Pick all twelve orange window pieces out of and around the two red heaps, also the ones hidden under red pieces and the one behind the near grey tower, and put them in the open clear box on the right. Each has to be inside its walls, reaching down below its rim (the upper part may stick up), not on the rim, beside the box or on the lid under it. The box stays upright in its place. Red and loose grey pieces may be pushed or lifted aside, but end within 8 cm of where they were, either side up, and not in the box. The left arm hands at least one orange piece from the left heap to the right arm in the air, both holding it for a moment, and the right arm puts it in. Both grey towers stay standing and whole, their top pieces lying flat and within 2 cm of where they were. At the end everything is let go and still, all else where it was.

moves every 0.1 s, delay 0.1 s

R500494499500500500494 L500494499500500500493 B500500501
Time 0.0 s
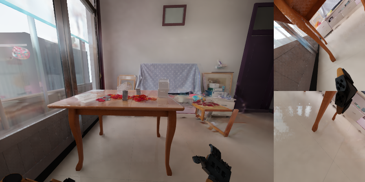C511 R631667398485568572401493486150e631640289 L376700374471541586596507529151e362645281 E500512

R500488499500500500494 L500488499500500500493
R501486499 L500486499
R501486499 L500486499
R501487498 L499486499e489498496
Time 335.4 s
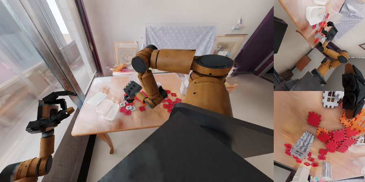C542 R487654403528594518504517402050e505551364 L415590325597498525475490596069e394634202 E462542

R493490500
R492489500
R491489501
R491489501
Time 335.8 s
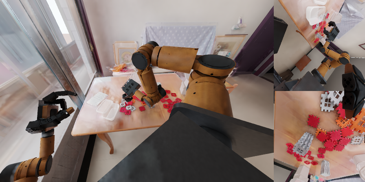C542 R484650403528594517504517402050e506545364 L415590325597498525475490596069e394634202 E462542

R491489500
R492490500
R496489500
R499487500
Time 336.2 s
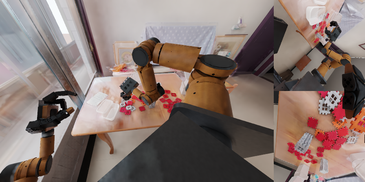C542 R481645403528594517504517402050e507540363 L415590325597498525475490596069e394634202 E462542

R500488500
R500494500
hold
hold
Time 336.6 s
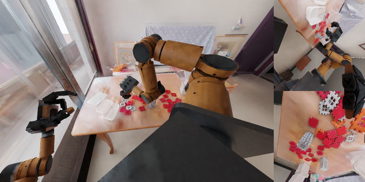C542 R481642403528594518504517402050e508537364 L415590325597498525475490596069e394634202 E462542

hold
R518499521502506496500e504498507
R567495566507522486500e514495526
R624488597510537477500e526493544
R584492558505524486500e518496528
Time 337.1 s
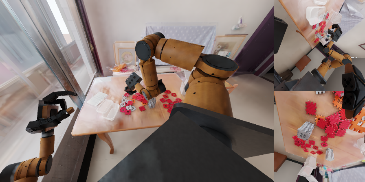C542 R511640427552584513479528406050e513535372 L415590325597498525475490596069e394634202 E462542

R595490542502526486500e522495528
R633485542501536479500e531494537
R602488523499528486500e526496529
R539495506499511495500e511498511
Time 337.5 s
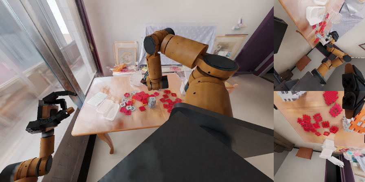C542 R554635441570570488451536421050e522533384 L415590325597498525475490596069e394634203 E462542

R506499501
hold
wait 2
R505493507503503501500e503497502
R521472524508510502500e515486507
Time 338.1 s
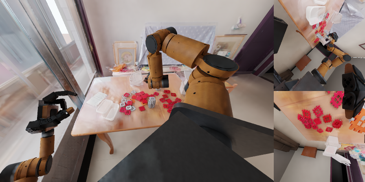C542 R556634442570570487448538423050e527530387 L415590325597498525475490596069e394634202 E462542

R544449539512520503500e531473513
R568434543515530506500e548464517
R590432532515538509500e563462518
R605445511512543513500e575465516
